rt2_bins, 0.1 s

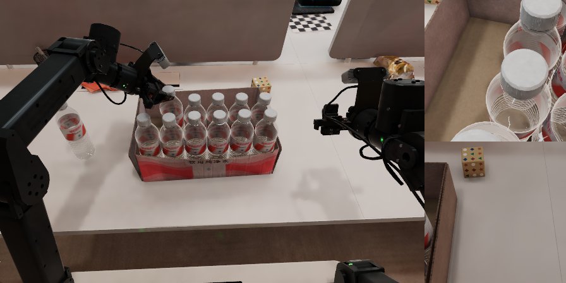R 305 -290 292, 86 4 -50, 5 -100 -1, 55. L 441 90 237, 29 -73 -62, -93 -36 0, 32. Camera -119 8 714, 64 -4 -77, -5 -100 1

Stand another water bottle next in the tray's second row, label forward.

0 128 128 128 128 128 128 93 128 128 123 129 128 128 255
